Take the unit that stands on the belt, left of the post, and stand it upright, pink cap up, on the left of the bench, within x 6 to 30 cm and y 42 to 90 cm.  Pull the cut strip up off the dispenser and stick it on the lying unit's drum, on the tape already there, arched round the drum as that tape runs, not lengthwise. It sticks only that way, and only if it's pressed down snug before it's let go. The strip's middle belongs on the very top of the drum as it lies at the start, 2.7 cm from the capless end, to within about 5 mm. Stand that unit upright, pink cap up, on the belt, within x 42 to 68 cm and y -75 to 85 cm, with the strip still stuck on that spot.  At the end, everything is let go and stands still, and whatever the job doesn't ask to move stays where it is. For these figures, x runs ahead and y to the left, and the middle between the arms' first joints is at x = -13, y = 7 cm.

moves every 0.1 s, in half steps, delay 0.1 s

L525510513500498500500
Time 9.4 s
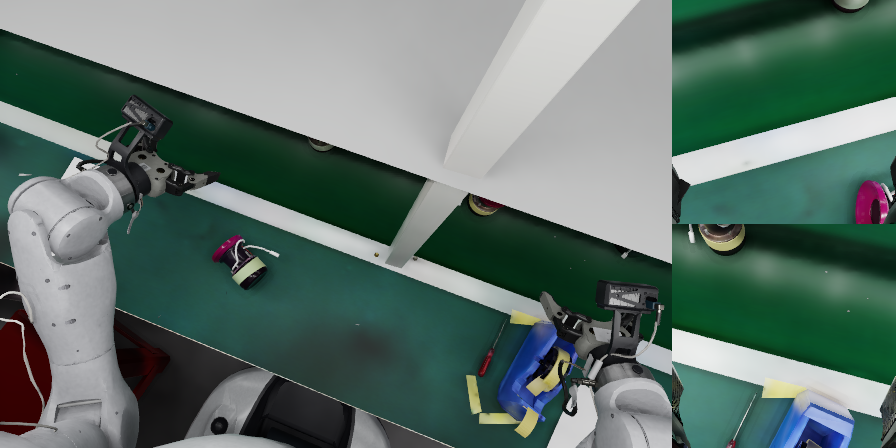C576 R599682258509557582600499491121e549677151 L437676327543561567583504444121e408674212

L551518526502494499500
L564520526
L564520526501496497500
L564520531501494497500
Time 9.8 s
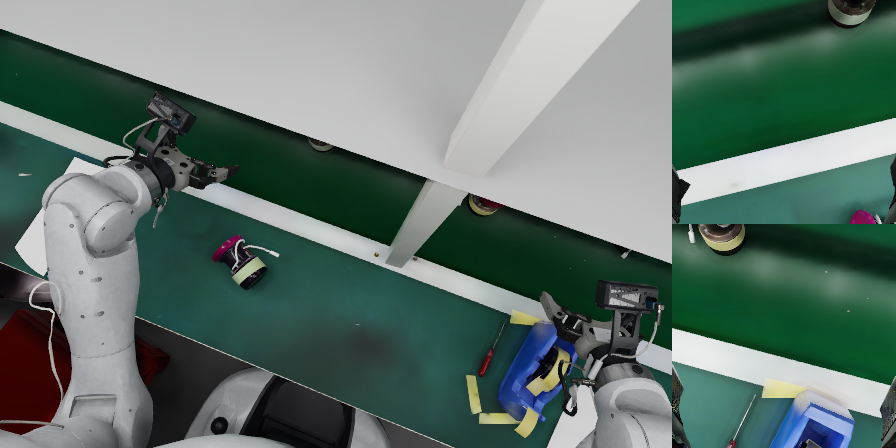C576 R599682258509557582600499491121e549677151 L445680332540560569585504447121e413675214

L565520528501496497500
L562520527503496497500
L565522528
L562522527501496497500
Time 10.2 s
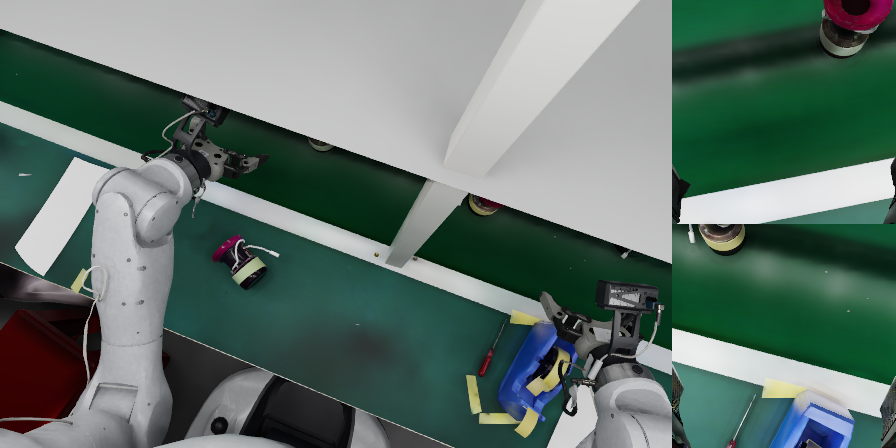C576 R599682258509557582600499491121e549677151 L457684338538558572587504451121e420675217

L563518529501494497500
L565520528501496497500
L564520526501496497500
L562520527
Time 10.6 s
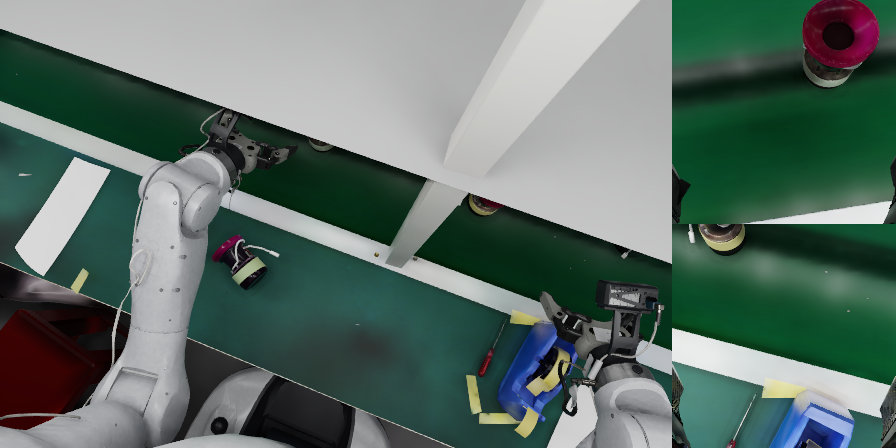C576 R599682258509557582600499491121e549677151 L469688344536557574589503454121e426673221

L565520528502496499500
L558516527
L539512514499498498500
L528508514
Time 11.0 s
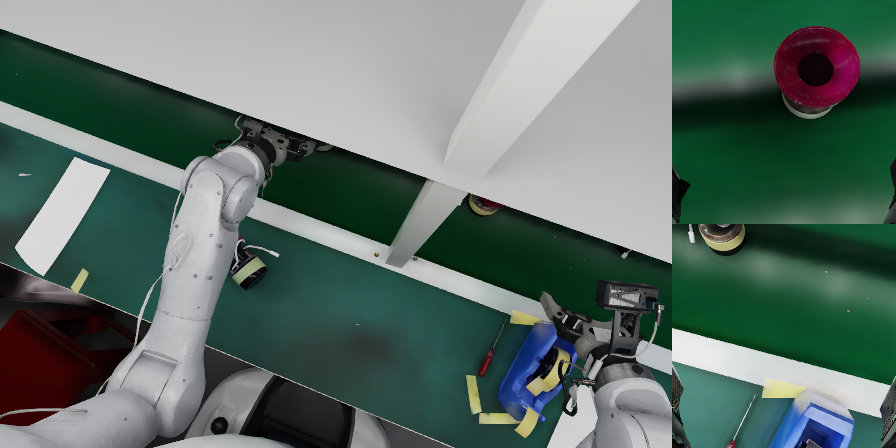C576 R599682258509557582600499491121e549677151 L480692349534556575590503457121e431672225

L529510516502498499500e504494518
L530508513e504494518
L525508511500498500500
L519504509
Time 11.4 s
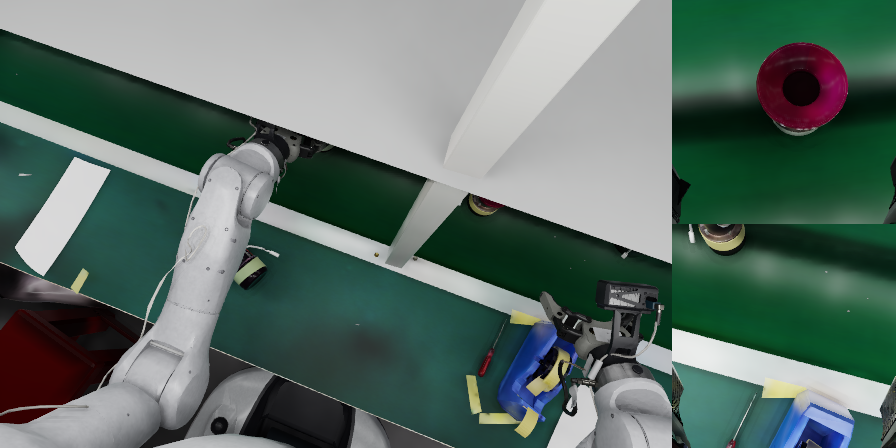C576 R599682258509557582600499491121e549677151 L485694352533556576591502459121e433670228

L518504507
L514504507
L513504505502498499500
L513502505e495498509
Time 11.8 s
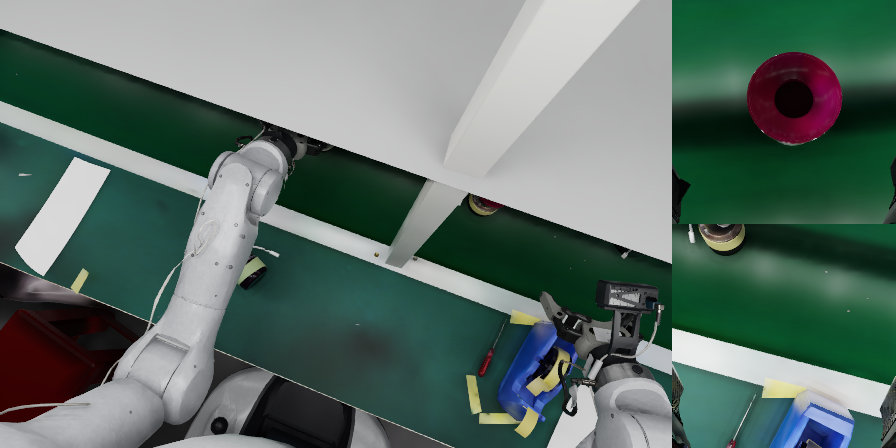C576 R599682258509557582600499491121e549677151 L488695353533555577591502459121e435669230

L513504505e492498512
L507502506
L505500502
hold
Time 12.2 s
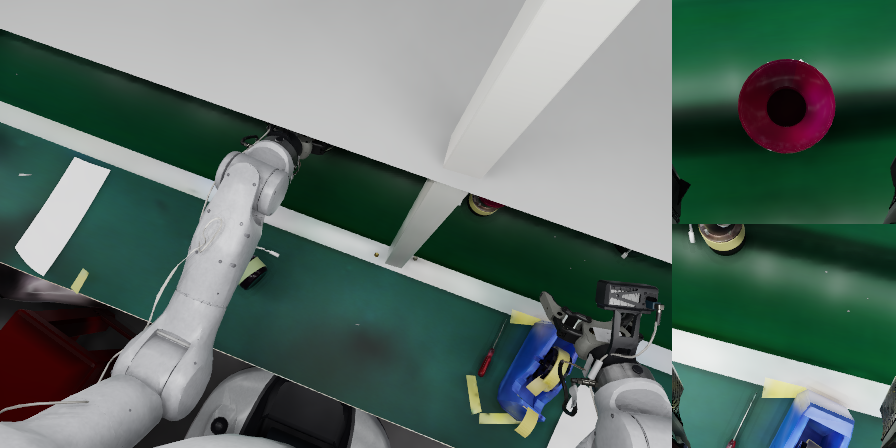C576 R599682258509557582600499491121e549677151 L490696354533555577592502460121e434669231

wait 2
L500526500
L502548499
L498558496
L498534496
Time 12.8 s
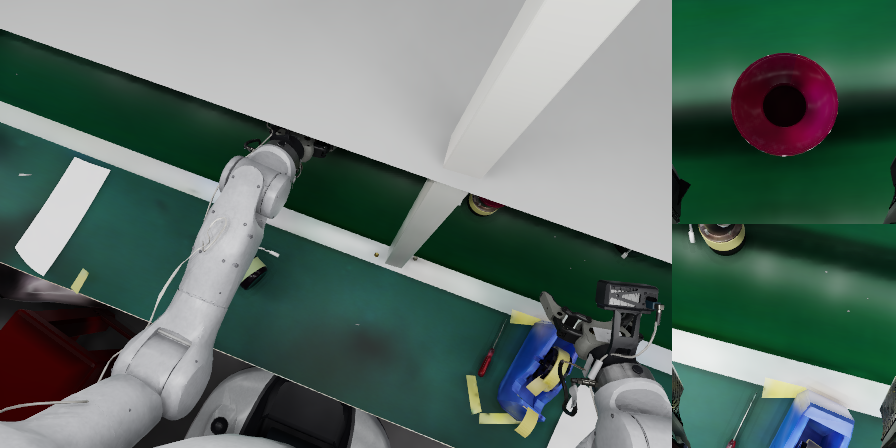C576 R599682258509557582600499491121e549677151 L491701354533554577592502460121e434669232

L501520508
L508516518
L508516518
L505512515
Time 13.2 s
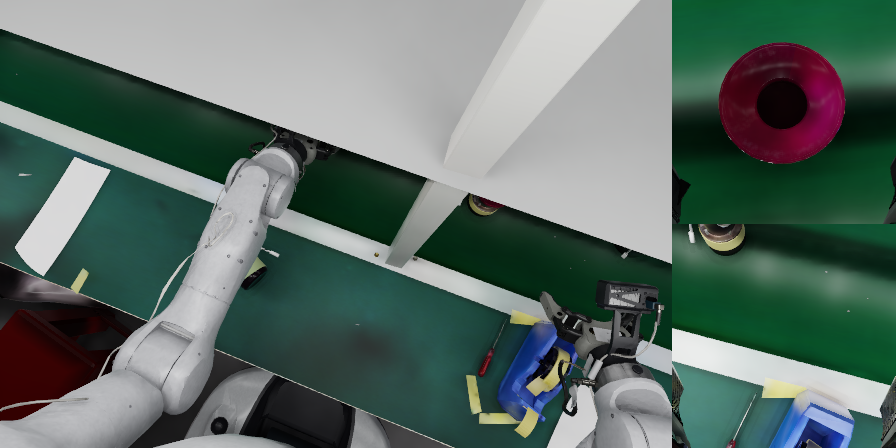C576 R599682258509557582600499491121e549677151 L492706356533555577591502460121e435668234

L502510514
L501508513
L501506513
L502506510
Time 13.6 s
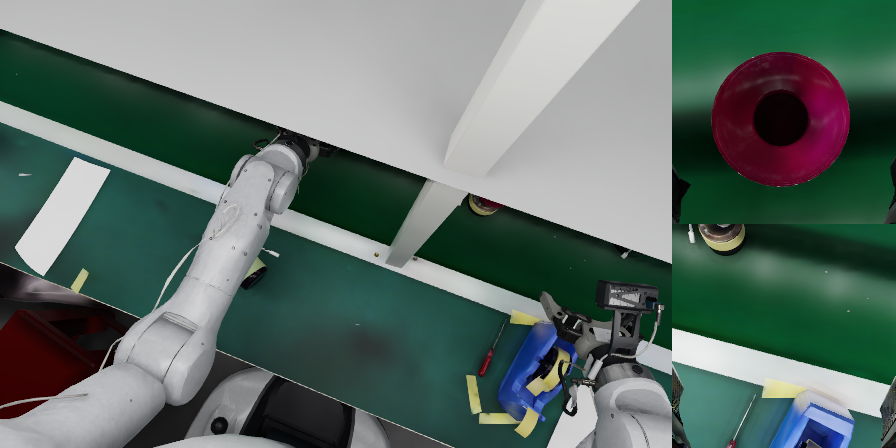C576 R599682258509557582600499491121e549677151 L493708358533555577591502460121e436666237

L500506511
L500506509
L498502505
hold
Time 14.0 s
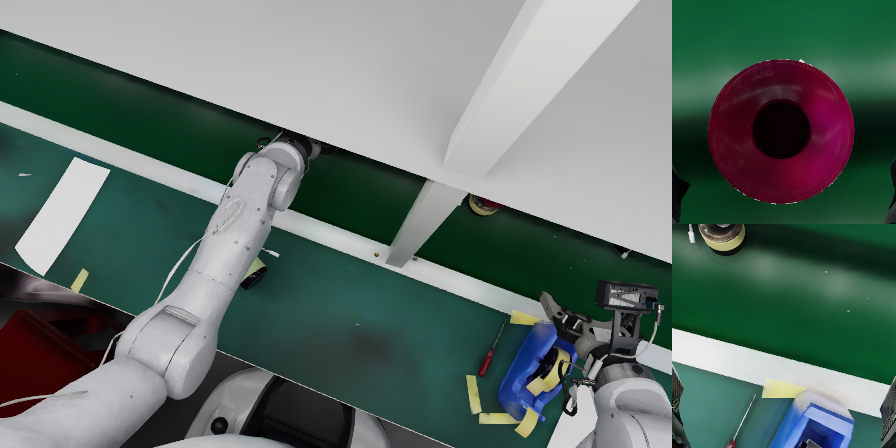C576 R599682258509557582600499491121e549677151 L494709360533555577591502460121e436665239

hold
hold
L498500501500500500460
L498500501500500500460
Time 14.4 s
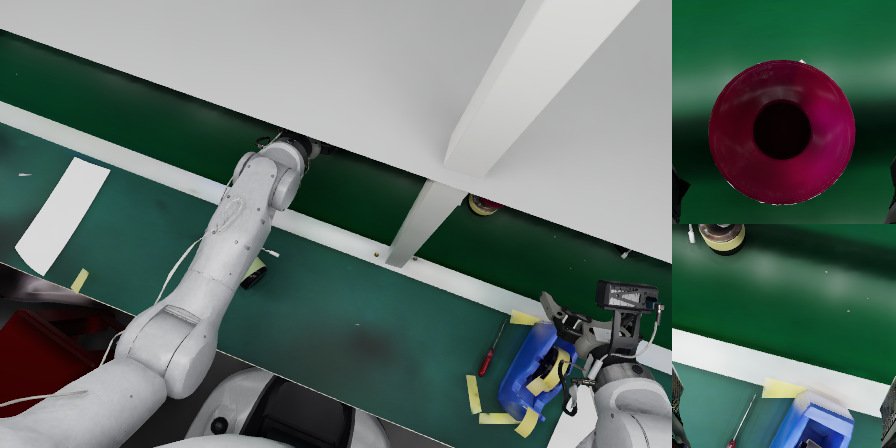C576 R599682258509557582600499491121e549677151 L494709360533555577591502460115e436665239

L498500501500500500460
L500500500500500500460
L500500500500500500460
L500500500500500500460
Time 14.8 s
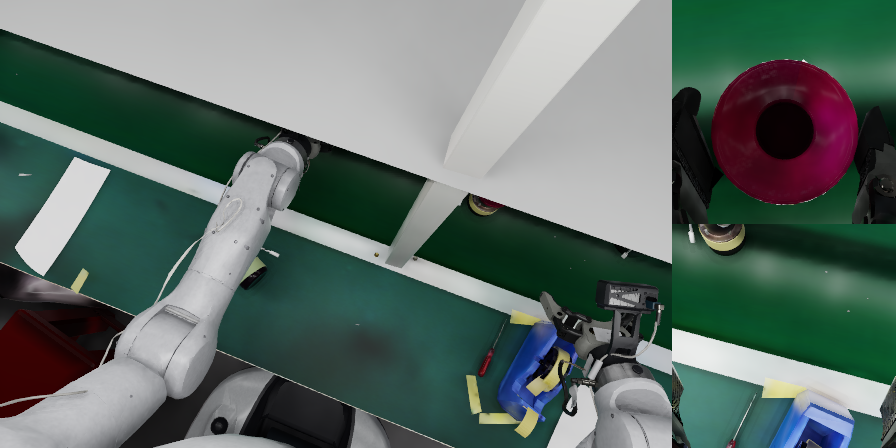C576 R599682258509557582600499491121e549677151 L493709360533555577592502460081e436665239

L500500500500500500460
L499486498
L498472495
L471448489502496499490
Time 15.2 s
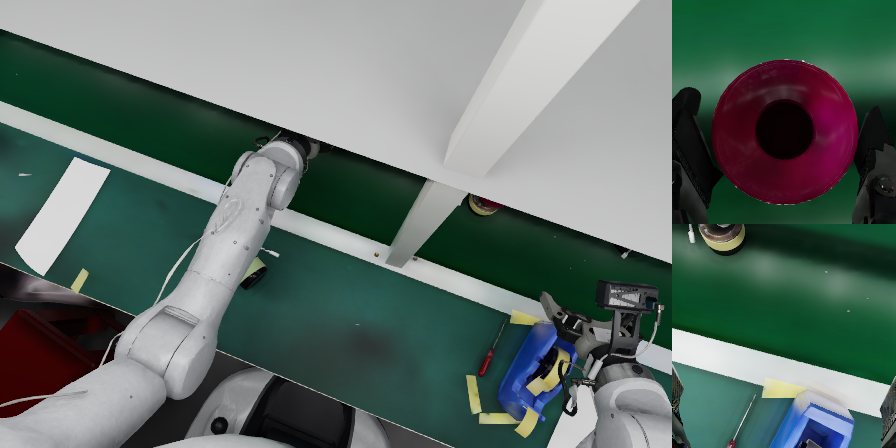C576 R599682258509557582600499491121e549677151 L493708360532556577592502460081e436666238

L444432481502492499490
L430444480502490499490
L433462481502490499490
L441474480502492499490
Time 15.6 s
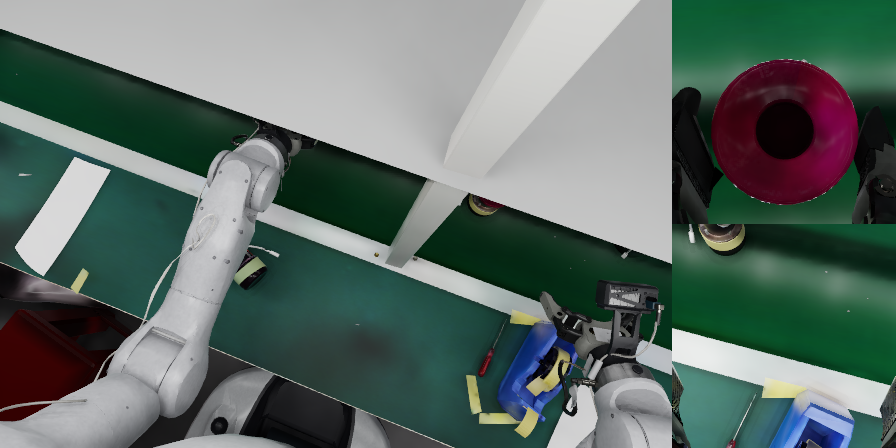C576 R599682258509557582600499491121e549677151 L482697356528556578594502465081e432670231

L439484481502492499490
L434492479502490499490
L430498476500490500490
L430498474500490500490
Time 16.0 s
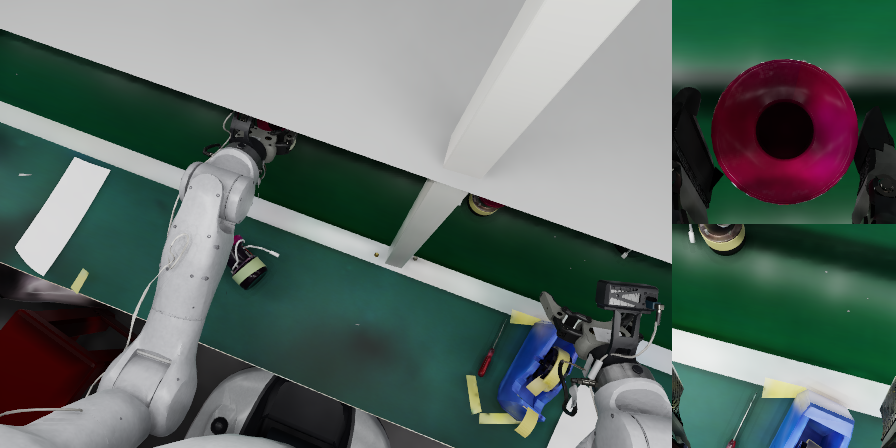C576 R599682258509557582600499491121e549677151 L469695352523555580596503471081e427673224

L429498477502488499490
L429498477500488500490
L459498485500494500490
L457496486502494499490
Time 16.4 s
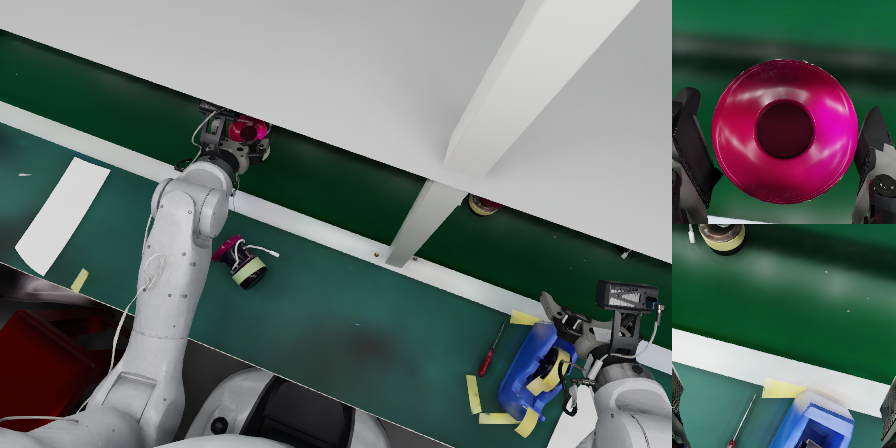C576 R599682258509557582600499491121e549677151 L455695347517556581598503478081e423674217

L445496480501492497490
L429498477500490500490
L457498486500494500490
L457498486502494499490
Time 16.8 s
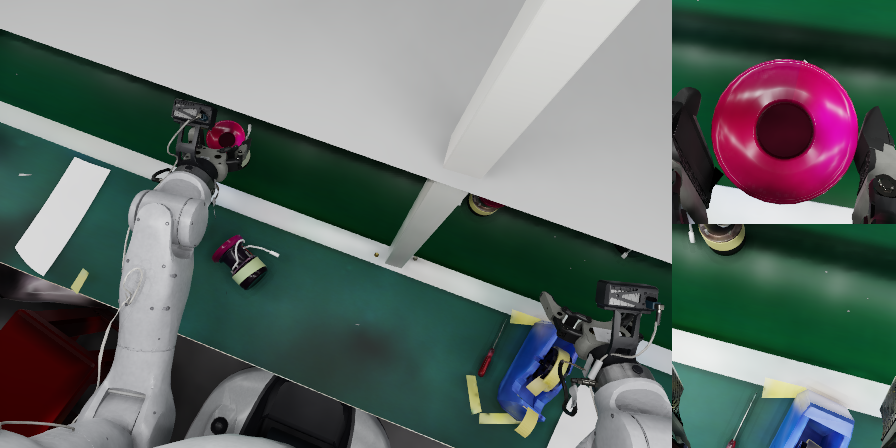C576 R599682258509557582600499491121e549677151 L444695344512555582599502484081e420675212

L445496480502492499490
L428498475500488500490
L459498485500494500490
L457498486500494500490
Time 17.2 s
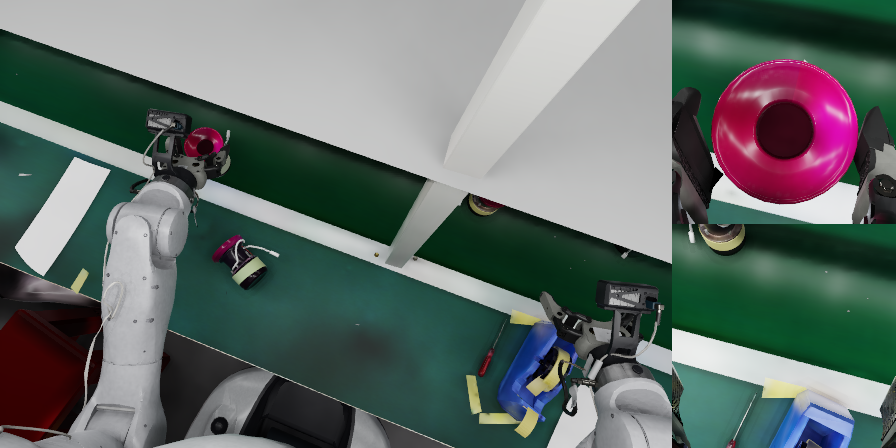C576 R599682258509557582600499491121e549677151 L433695340508555583599502489081e417675207

L444496481502492499490
L426498476501490502490
L458498484500494500490
L459496485500494500490
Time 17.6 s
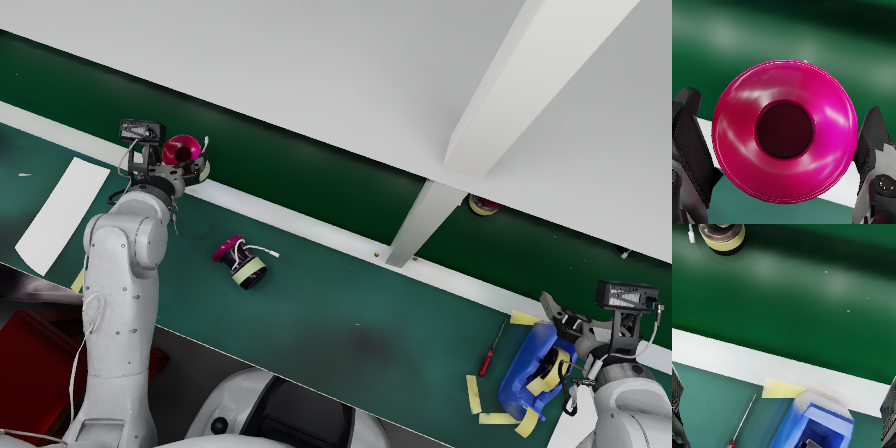C576 R599682258509557582600499491121e549677151 L422695336503555583600502495081e414675202

L445496480502492499490
L428498475501488502490
L457498486500494500490
L459496487502494499490
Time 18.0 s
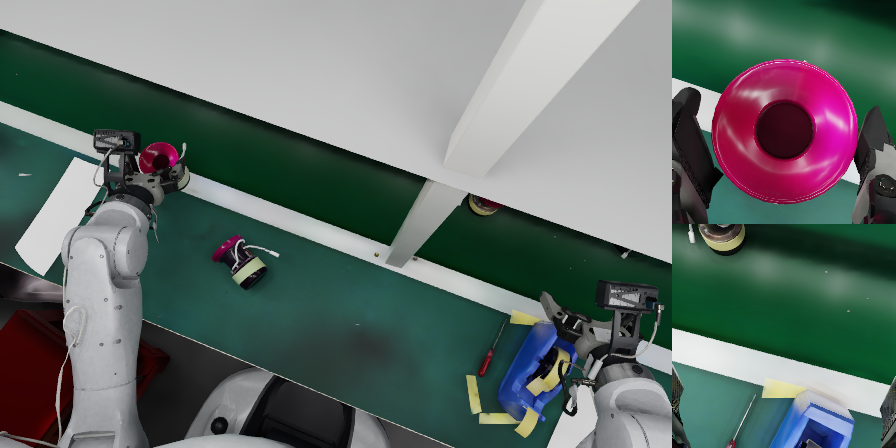C576 R599682258509557582600499491121e549677151 L412695332498555583600502501081e412675198

L444496481502492499490
L428498475500490500490
L457496486501494502490
L457502486501494502490
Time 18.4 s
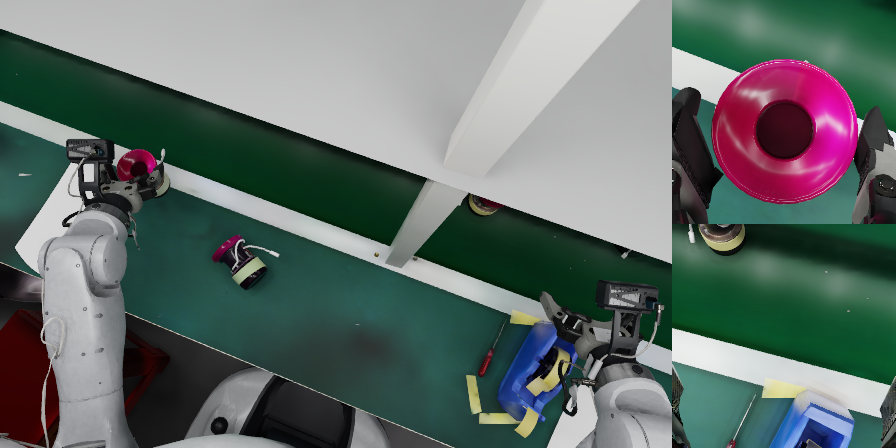C576 R599682258509557582600499491121e549677151 L401695329494555583600502506081e410674195

L445508480502494499490
L433514477500494500490
L444526481
L459528485
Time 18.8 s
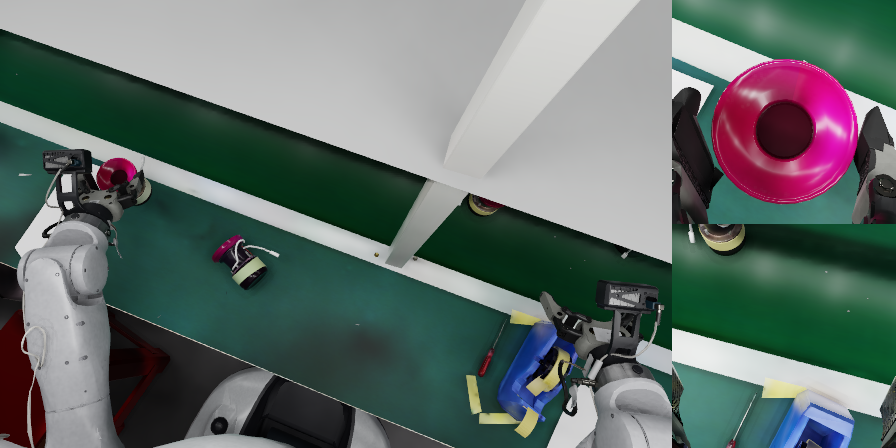C576 R599682258509557582600499491121e549677151 L390697325491555583600502509081e408673192

L468528488
L474522492
L479518492
L482514495
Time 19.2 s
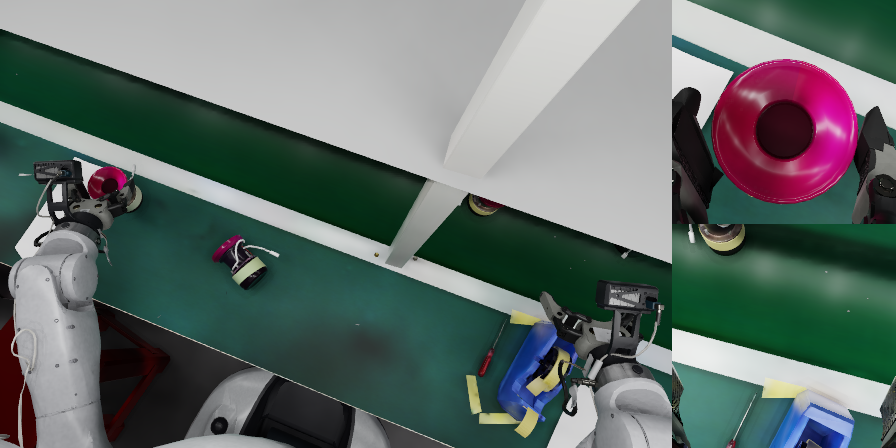C576 R599682258509557582600499491121e549677151 L384703323491555583600502510081e405672191

L490512498
L497512499
L500512500
L502512499
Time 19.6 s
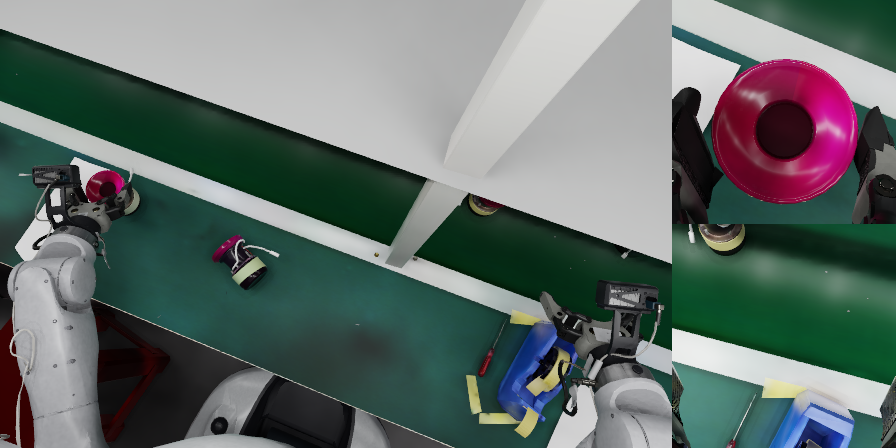C576 R599682258509557582600499491121e549677151 L382705322490555583599502510081e405672190

L503512501
L503510501
L503506501
L505500502
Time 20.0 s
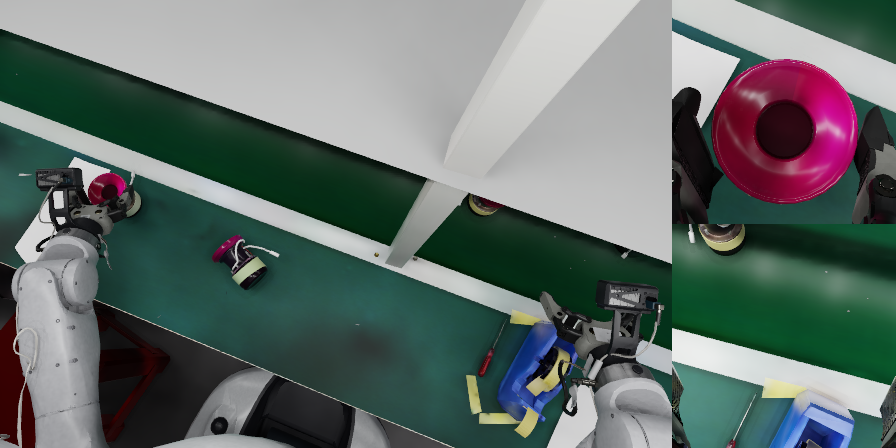C576 R599682258509557582600499491121e549677151 L382708322490555583599502510081e405672190

L505498502
L503496503
L503496501
L503496501
L503498501
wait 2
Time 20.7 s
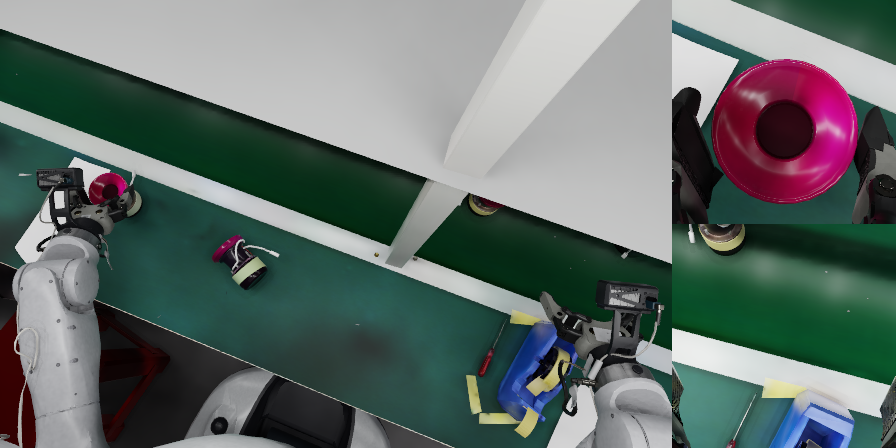C576 R599682258509557582600499491121e549677151 L382708322491555583599502510081e405672190

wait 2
L500500500500500500529
L500500500500500500529
L500500500500500500525
L500502500500500500508
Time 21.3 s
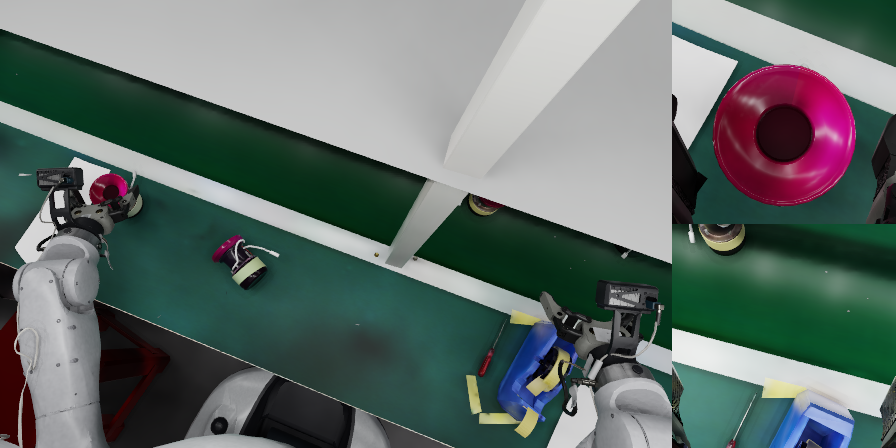C576 R599682258509557582600499491121e549677151 L382708322491555583599502510105e405672190

hold
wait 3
L501462482494498496500
L504422465490498491500
L512424467488496488500
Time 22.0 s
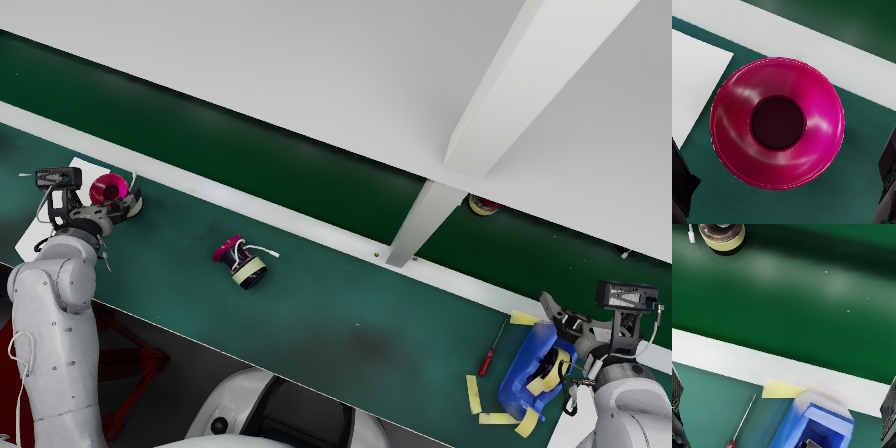C576 R599682258509557582600499491121e549677151 L384704320492558581600500510109e405672190

L524456470482494484500
L541480473476494480500
L545486478475494478500
L550492480476496476500
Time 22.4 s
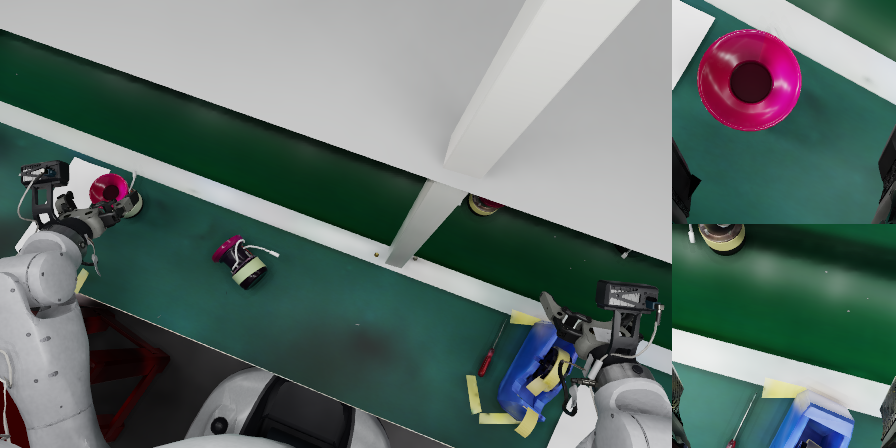C576 R599682258509557582600499491121e549677151 L389697313497572570598489515109e407673190

L553494481476496476500
L550494480475496478500
L551492482475496478500e479500527
L551494482475494478500e465498524
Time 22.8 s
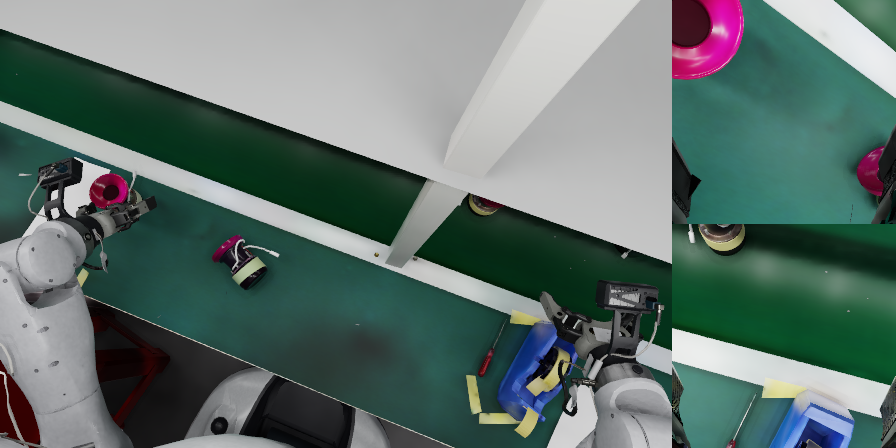C576 R599682258509557582600499491121e549677151 L399698308509584554594475522109e407674197

L549496478475496478500
L551498477474498476500
L546502475473498479500e379460514
L542506471470498482500e395458520
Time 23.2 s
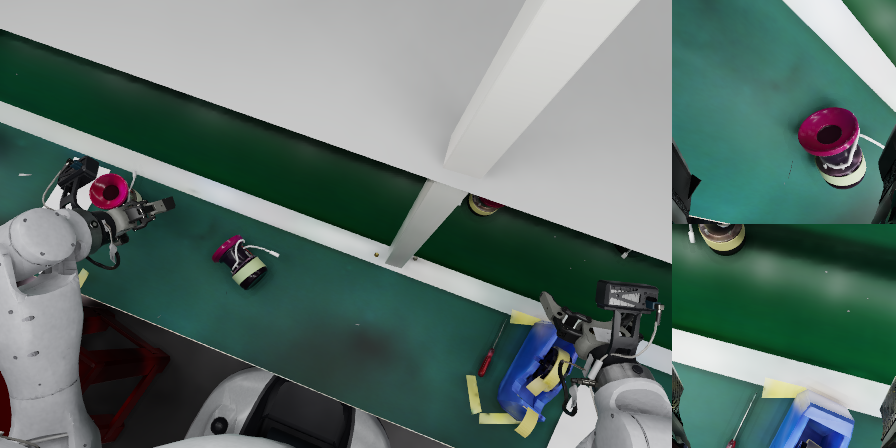C576 R599682258509557582600499491121e549677151 L411698304524589538587463532109e395671201

L542506471470498482500
L543510473471498480500
L545516474473496479500
L540524476474496481500
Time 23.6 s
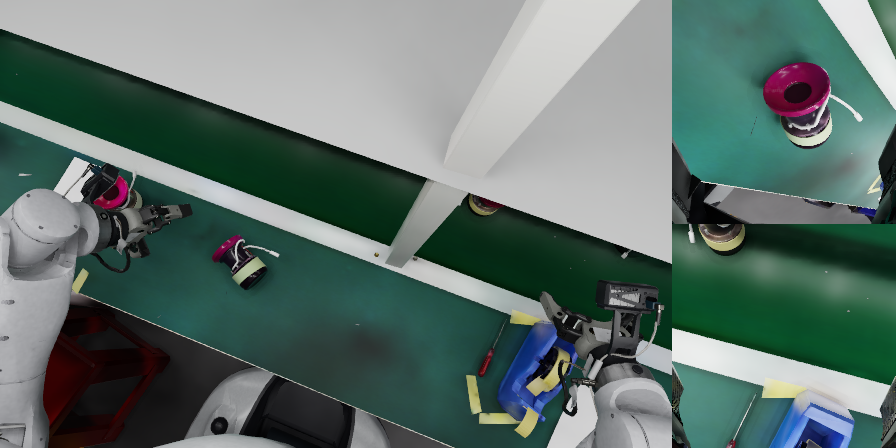C576 R599682258509557582600499491121e549677151 L420700299537591520580458542109e381665205

L534528478477496482500e488492512
L524526485483496486500
L517524488487498490495
L516520491490498491495e487492506
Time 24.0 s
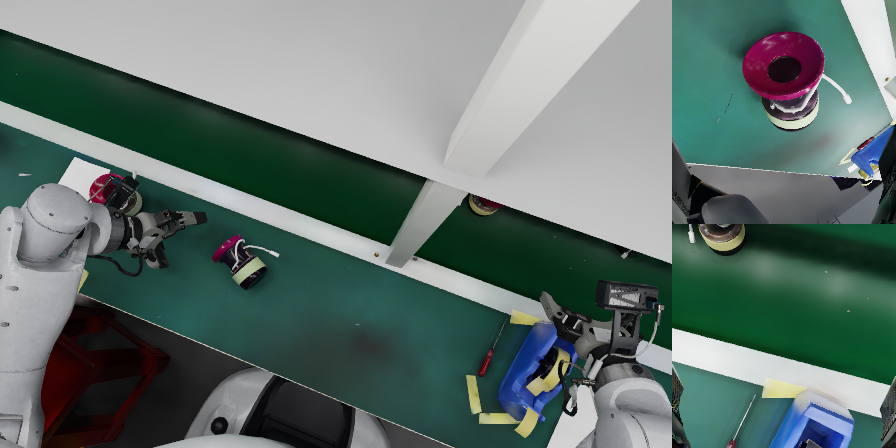C576 R599682258509557582600499491121e549677151 L426706295548588508574455550108e379664208

L514516492490498493500e479486507
L504516489492500497500
L505514491494500496500
L507512495494498496500
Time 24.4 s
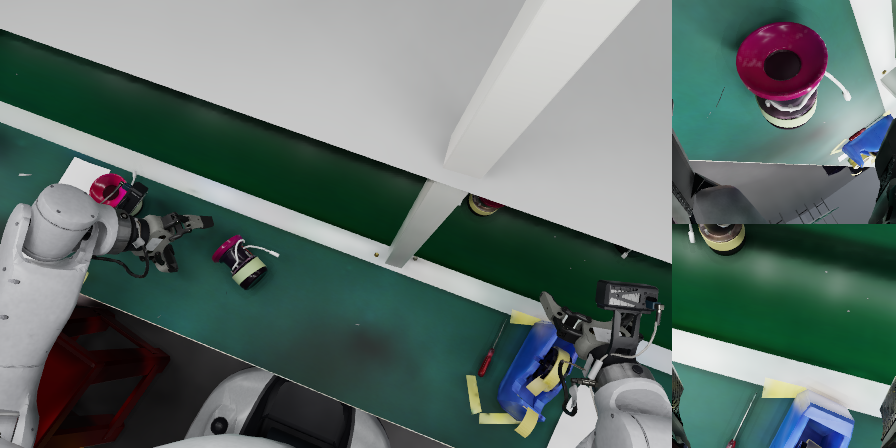C576 R599682258509557582600499491121e549677151 L429709293552585503571455553105e377663209

L508510494493498494500e479484507
L508508494493498494500e471480508
L499512492
L500508496
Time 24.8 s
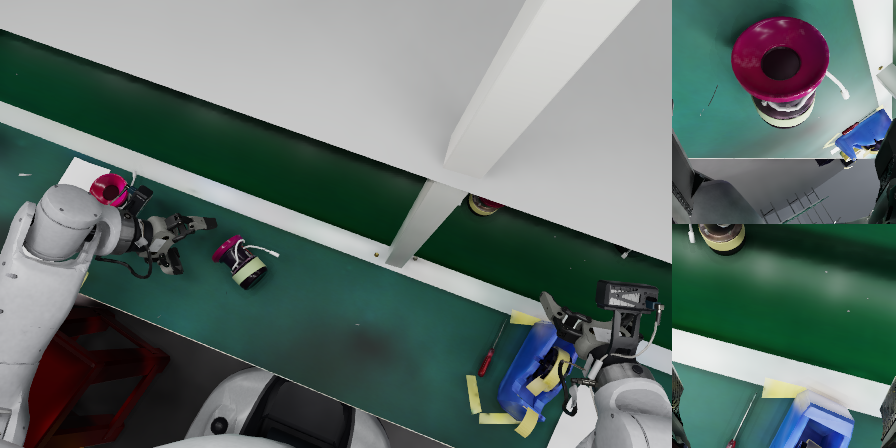C576 R599682258509557582600499491121e549677151 L431711292555584501569454556105e375661210

hold
hold
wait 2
R498498501e504498498
R495492504503498501500e514494492
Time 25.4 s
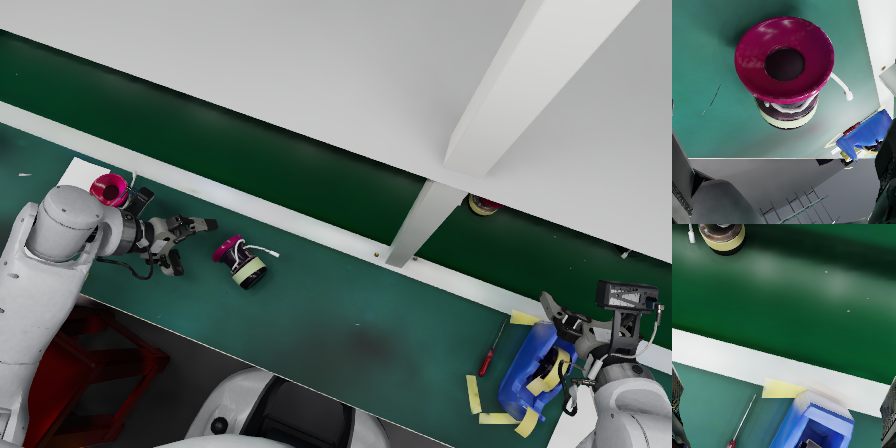C576 R599682258509557581600499490121e549676151 L431712292555584500569455556105e375661210

R489482509503494503500e530488485
R482476510503490503500e547480477
R475472513502488504500e560472472
R467474510500488504500e571462467
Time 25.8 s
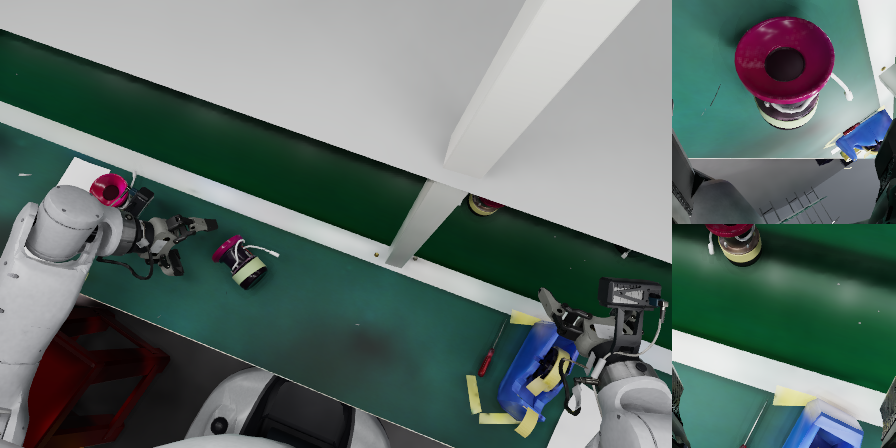C576 R596679260503555583600502495121e556673148 L431712292555584500569455556105e375661210

R459478507497486508500e578450464
R452490501491484510500e584438463
R451500493486486513500e589424463
R451512482480488513500e588410466
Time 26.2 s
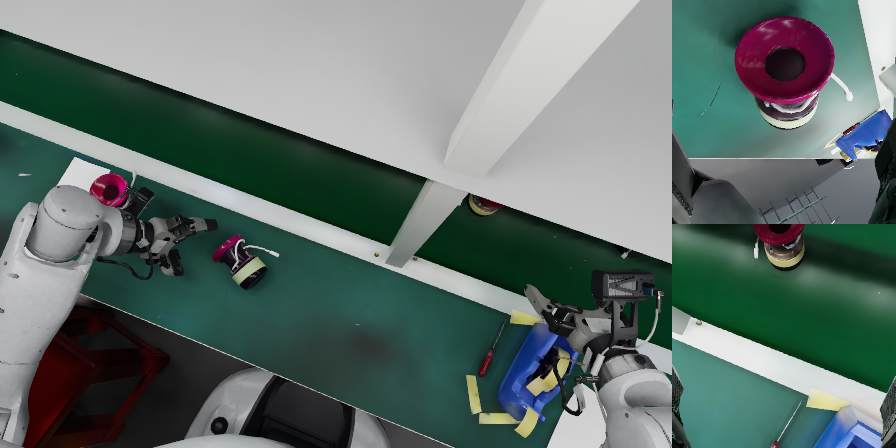C576 R586674262490556582599512504121e571663141 L431712292555584500569455556105e375661210

R454526470473492514500e584400472
R460540459467496514500e578388479
R467550445462500512500e571380488
R479558433456506510500e562374497
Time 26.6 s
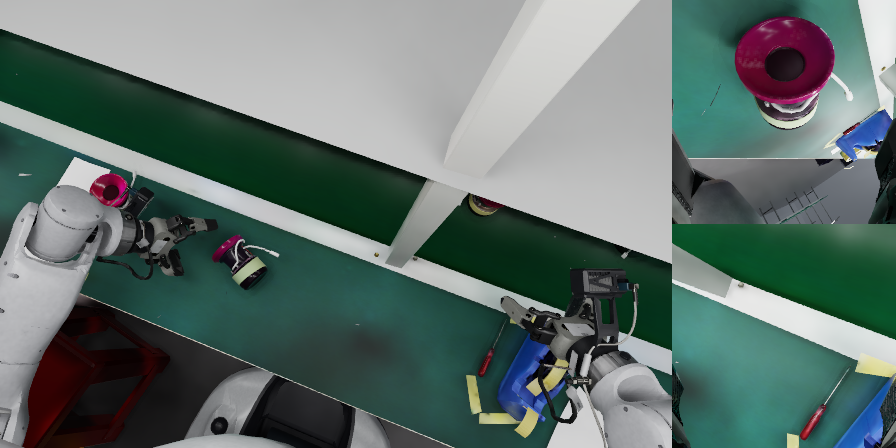C576 R577679256478568570596527504121e587643136 L431712292555584500569455556105e375661210

R491562421453512508500e553370505
R508562409451516502500e541370515
R519558400448518497500e530374524
R528552396449522494500e520380531
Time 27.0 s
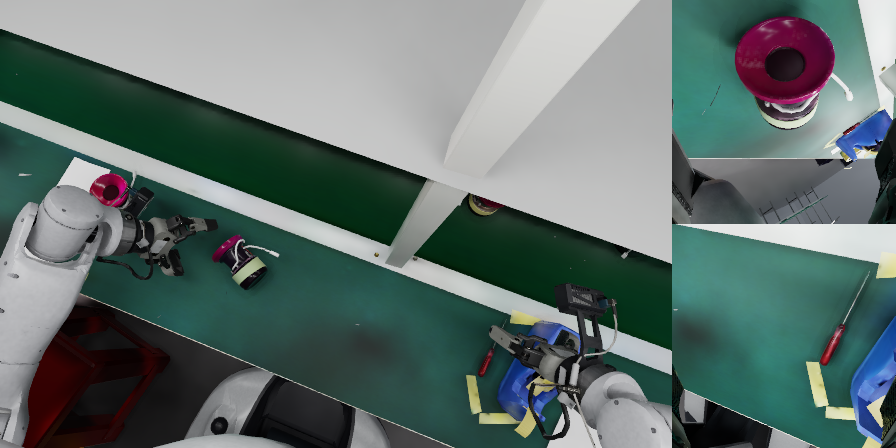C576 R575690240479586546593532483121e597618138 L431712292555584500569455556105e375661210

R536542397452522490500e510388533
R545530399457522486500e502402534
R542520407461522486500e496414535
R542510416466520487500e492426532
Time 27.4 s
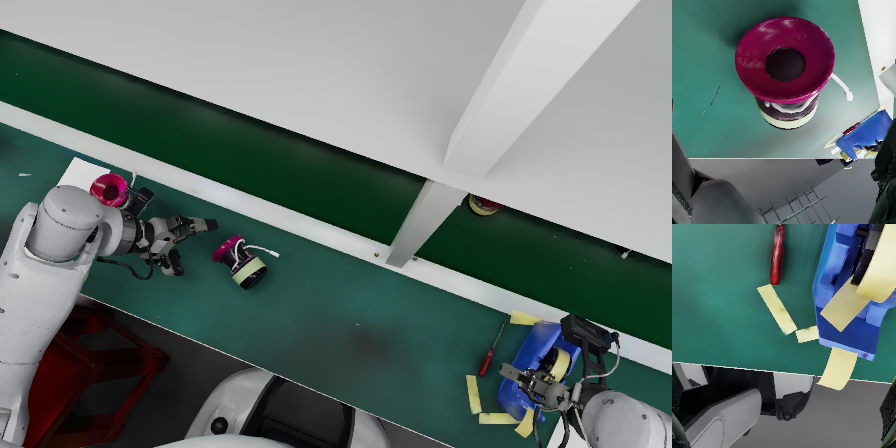C576 R581697220489598519589518459121e599597144 L431712292555584500569455556105e375661210

R536504432473516488500e491442528
R528502449480512489500e492458521
R517500469488506492500e495476513
R507500486e498490505
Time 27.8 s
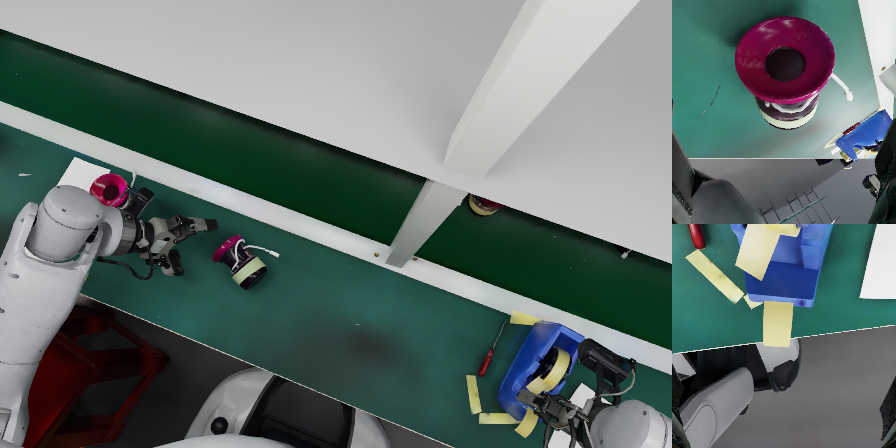C576 R587698208498600503585503447121e598587149 L431712292555584500569455556105e375661210

R500500496
hold
hold
hold
R490508493500502500474 L513516501500498500500
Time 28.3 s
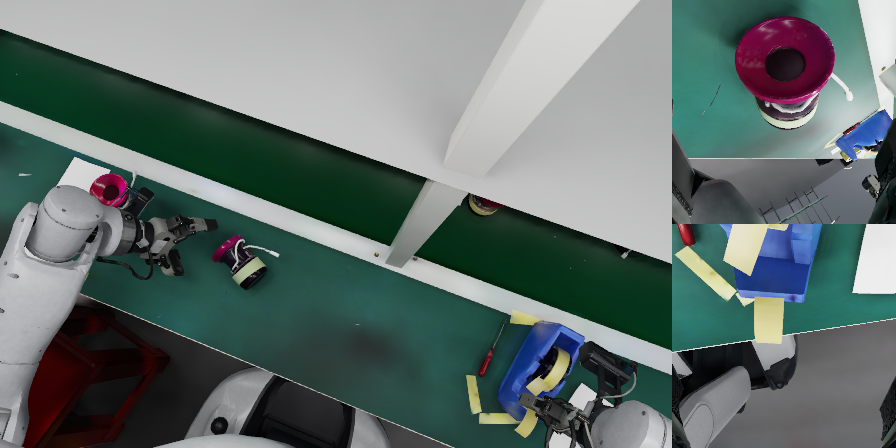C576 R588698207499600501585502447121e598586149 L431712292555584500569455556105e375661210

R483518490500506500474 L524532500500496500500
R477522488499508503460 L530538500499496498500
R476522491499506503472 L528536503e514510503
R485512496500504500483 L517520504e502502505
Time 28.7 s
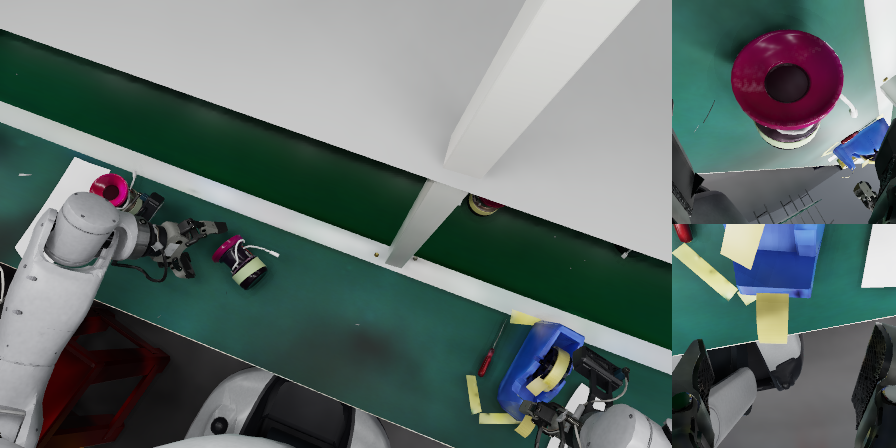C576 R585701206499600501582501443080e598588149 L435718292555584501567455558105e378663209

R485512496500504500471 L514516503
R487512495500504500474 L516518506
R484512494501504502485e501500506 L519520503
R490508498e500492511 L510510502
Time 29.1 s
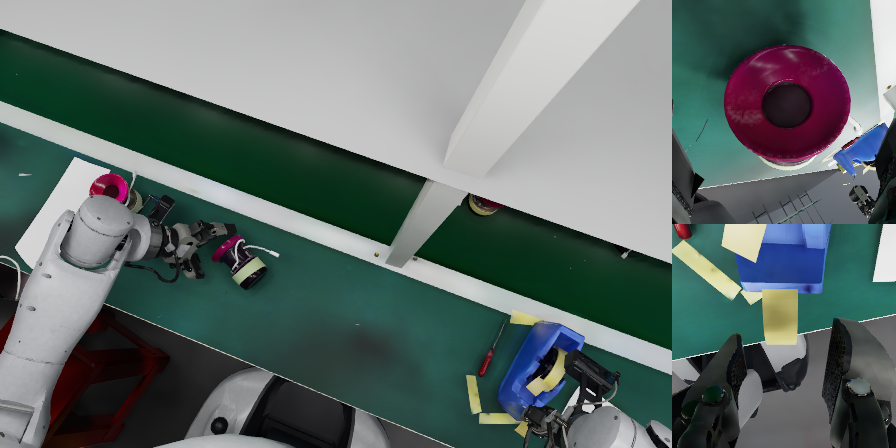C576 R582703205499600502581502441047e599591148 L438723292555584501567455558105e380664210

R498508495498498501487 L508508503
R499510498500498500487 L509508505
R502510499500500500492 L510510502
R503510501 L508508503
